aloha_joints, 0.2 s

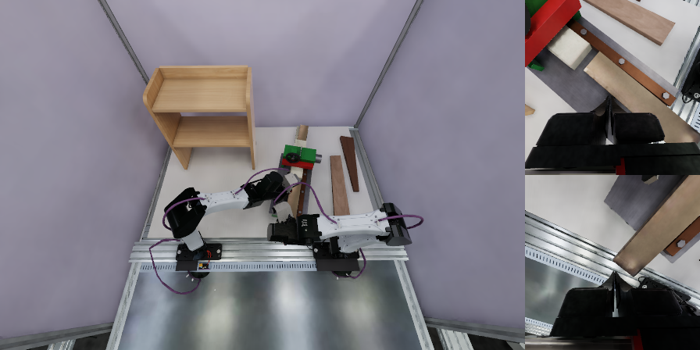R joints 89 71 54 -58 25 60, 48 -77 116, 44 21 -88, 43 -90 0, 0. L joints -59 96 59 2 3 3, 230 -93 114, 38 -73 -57, -89 -45 -2, 0. Camera -180 11 964, 52 1 -85, -1 -100 -1
[-1.038, 1.683, 1.036, 0.027, 0.055, 0.057, 0.00, 1.551, 1.248, 0.935, -1.018, 0.431, 1.051, 0.00]

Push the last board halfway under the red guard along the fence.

[-1.004, 1.708, 1.070, 0.036, 0.095, 0.070, 0.00, 1.486, 1.251, 0.940, -1.001, 0.440, 1.008, 0.00]
